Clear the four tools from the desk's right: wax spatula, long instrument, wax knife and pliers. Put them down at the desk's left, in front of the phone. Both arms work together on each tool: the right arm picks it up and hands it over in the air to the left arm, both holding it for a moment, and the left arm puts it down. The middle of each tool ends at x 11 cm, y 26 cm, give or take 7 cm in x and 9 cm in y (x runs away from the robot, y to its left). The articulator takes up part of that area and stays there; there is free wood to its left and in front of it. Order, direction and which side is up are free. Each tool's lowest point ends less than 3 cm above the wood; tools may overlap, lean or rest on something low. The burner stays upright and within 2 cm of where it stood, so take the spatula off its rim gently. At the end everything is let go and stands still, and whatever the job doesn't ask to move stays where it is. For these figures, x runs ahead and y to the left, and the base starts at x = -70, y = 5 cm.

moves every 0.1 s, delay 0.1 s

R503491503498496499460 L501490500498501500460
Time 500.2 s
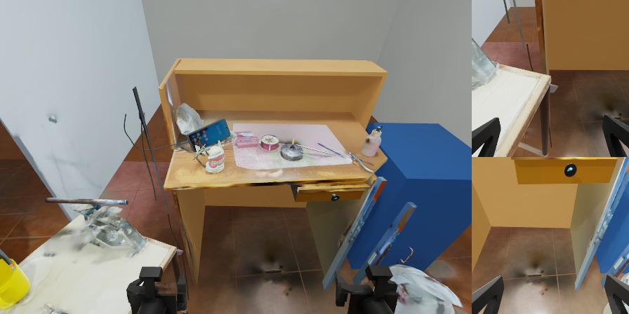C538 R580654326501537593600499499089e574644168 L455656326498537593600502501089e461644167 E500538

R504485504495493499460 L500479500496502500460
R510467510494488498460 L501459502494504501469
R512456515492484497480 L501446503492505501490
R514451517492483496495 L500438505492505502500
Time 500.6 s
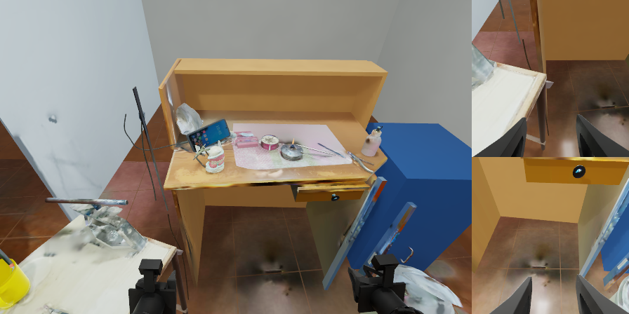C538 R582648328491545589599499511036e584645173 L457649324501546589600501498043e459645170 E500538

R515448518491482495500e583495554 L500442502491506502500
R509465512494488497500e561493538 L501461505497504501500
R511462512492486497500e615461542 L499460500492505503500e334459552
R513456514491483496500 L501447497487508503500e313438577
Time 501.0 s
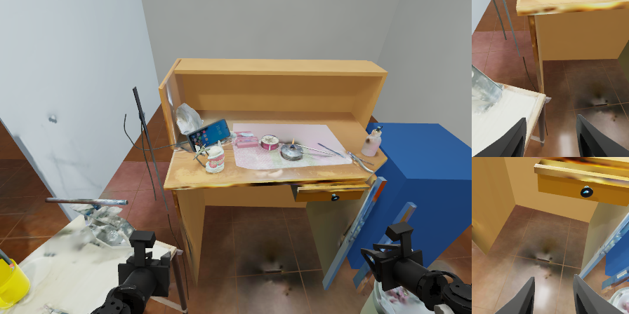C538 R586633333478552582596497528034e606644187 L457633326504550586600500495043e445647180 E500538

R517448515487479495500e670394562 L502427498484509503500e306420602
R521438518484474493500e680363575 L503412497480511505500e302401622
R520442516485476493500e664365570 L502423494480510506500e311391616
R525430520482472492500e667338581 L502414490476511508500e260277643
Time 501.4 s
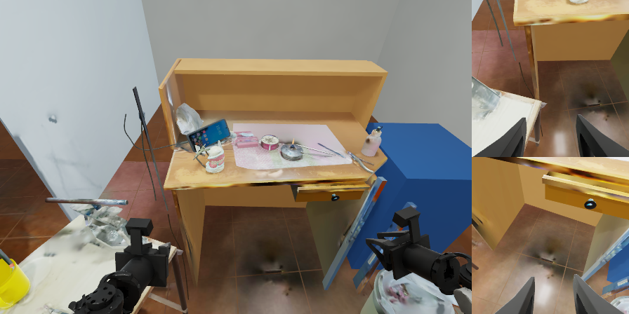C538 R588626335470554578593497537034e626636194 L458624328509551586600496492043e424642188 E500538

R523436517483475492500e651341573 L499425487476510509500e278275633
R528424520480471491500e650316582 L496415484472510510500e286245637
R527434518482475492500e632335575 L490430481472508511500e305260625
R525447516484478493500e615357567 L485448480472505512500e324278614
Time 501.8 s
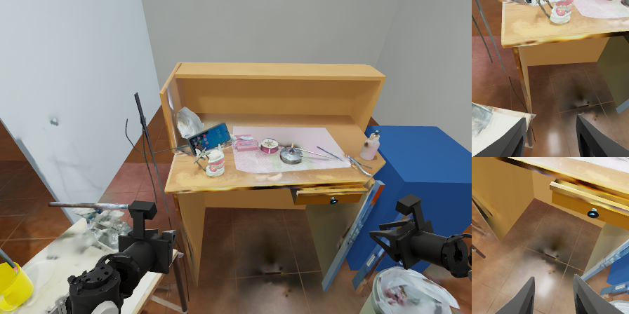C538 R585624336464559572588497547034e640628200 L459617330517550585598494484043e402638200 E500538

R525460514485482493500e599378558 L479464478472503512500e342296601
R523466511487485494500e583394550 L474472477473500513500e359309588
R521466509489488495500e569405542 L469474477474498514500e375317576
R518465508491491495500e556414535 L465472477476496514500e390324564
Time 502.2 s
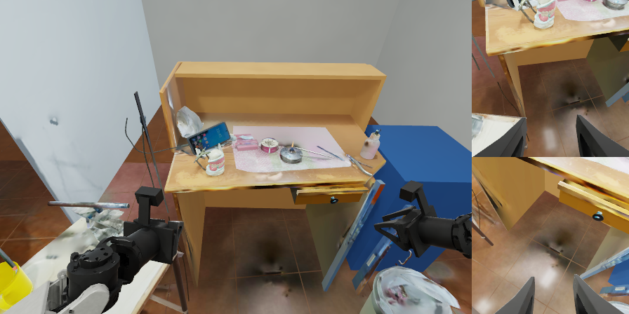C538 R587620338457566562582499557034e656610209 L464612331525554580597493475043e383623213 E500538

R516469507493493496500e544429528 L461474478478494514500e405337552
R512477506495495497500e532447521 L459480479480493513500e419354541
R509486504497497498500e521466514 L459484480482492512500e433372531
R505496502e511486507 L460487483485492511500e446391522
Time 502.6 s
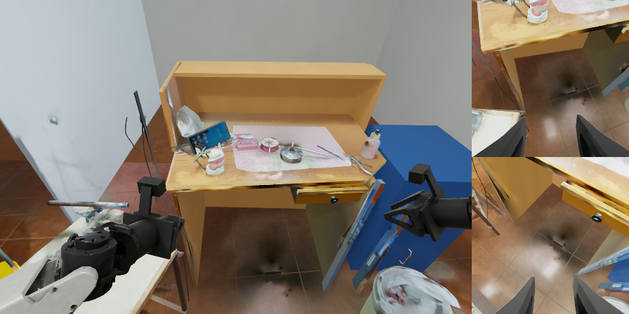C538 R591611340456570557578499562034e665595215 L464607329525560576596494474043e372608222 E500538

R501504500 L464490486488493510500e457410516
R499507499e503505502 L469491489491493509500e468430510
R500506499 L476492493494495507500e478451507
R500505499 L484492498498497505500e487472504
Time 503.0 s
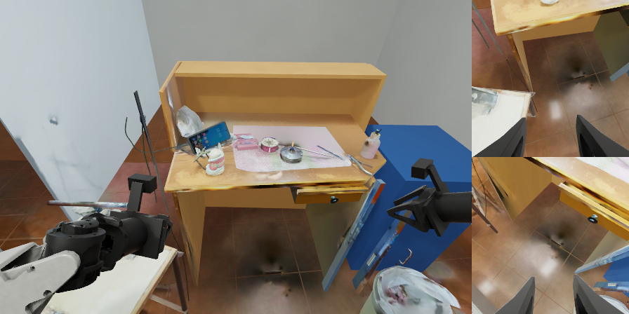C538 R591609340456570556578498563034e666591216 L458606325517570569598497479043e362589226 E500538

R500506499e503505502 L493495501
R500505500
R500503500e503504503
R500503500
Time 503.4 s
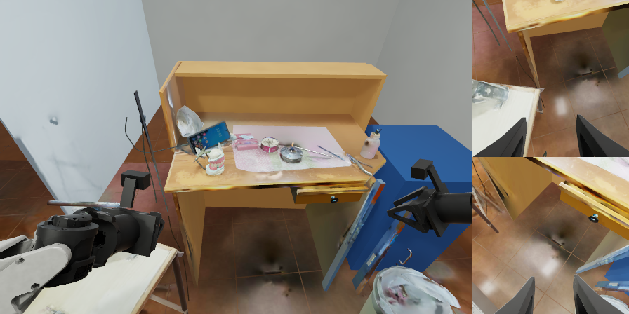C538 R591610340456570556578499562034e666591216 L455604325514571569598500481043e360582227 E500538

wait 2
B505499500
B510498500
B515497500
B518496500
B520495500
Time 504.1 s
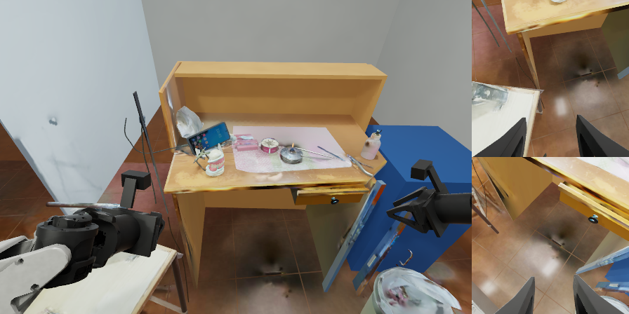C538 R591610341456570556578499563034e666591216 L455604326514571569598500480043e360582227 E500538

B520495500
B520495500
B520495500
B519495500
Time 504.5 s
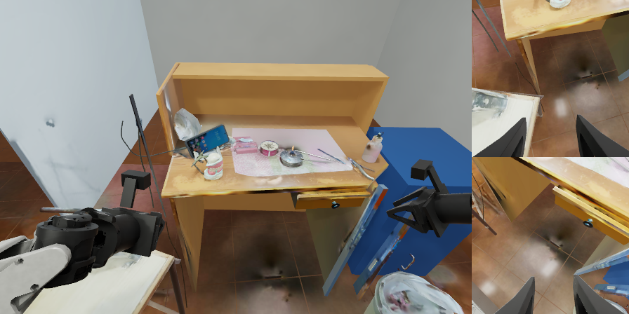C538 R592612340456570556578499562034e666593215 L456606325514571569598500480043e360584226 E500538

B519495500
B519495500
B519495500
B520495500
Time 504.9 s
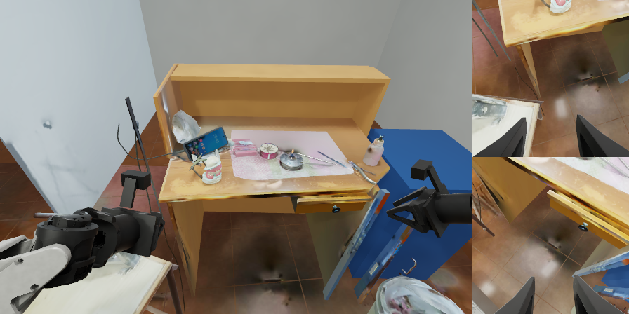C537 R591606341456570556578499562034e665587217 L455600327514571569598500480043e359578229 E500538

B520496500
B520496500
B520496500
B520495500
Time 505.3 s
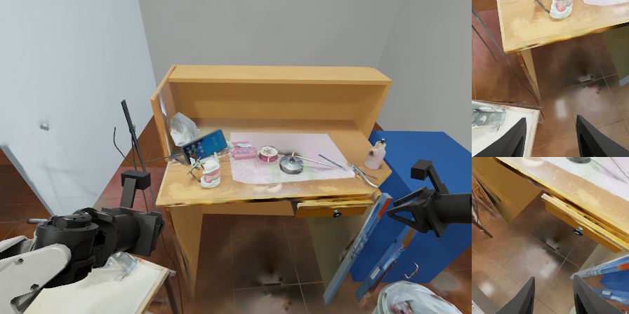C537 R593613342456570556578499563034e668593218 L457606327514571569598500480043e362584228 E500538

B520495500
B519495500
B519495500
B519495500
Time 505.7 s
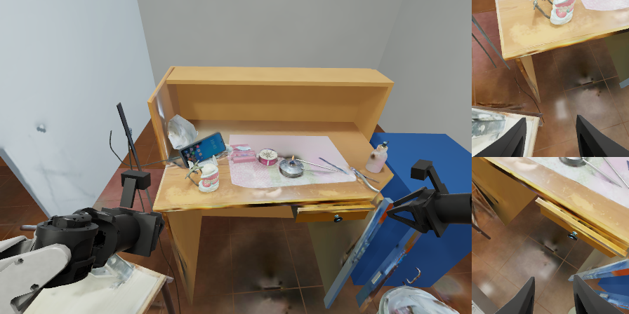C538 R592610343456570556578499562034e666591218 L455604328514571569598500480043e360581230 E500538

B519495500
B520495500
B520495500
B520495500
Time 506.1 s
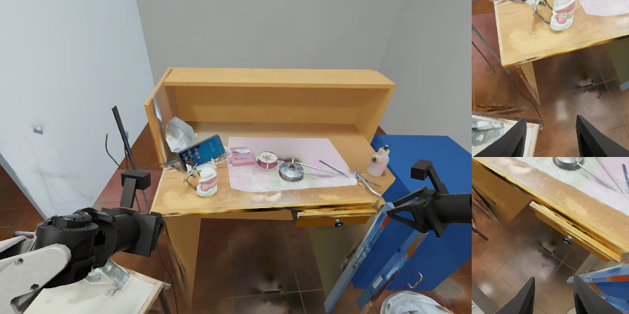C538 R593609343456570556579499562034e667590218 L457603329514571569598500479043e361581232 E500538

B520495500
B520495500
B519495500
B519495500
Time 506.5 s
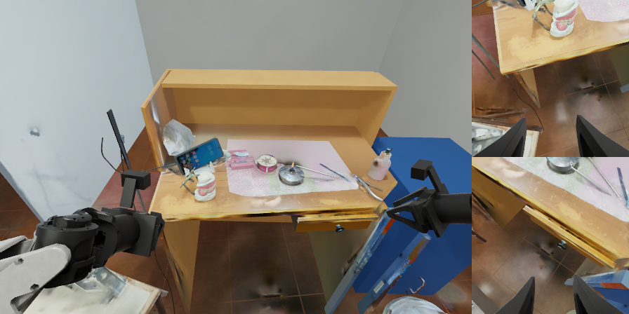C538 R596613340457570557579499561034e669594215 L460607327515571569598500479043e363584230 E500538

B519495500
B520496500
B520496500
B520496500
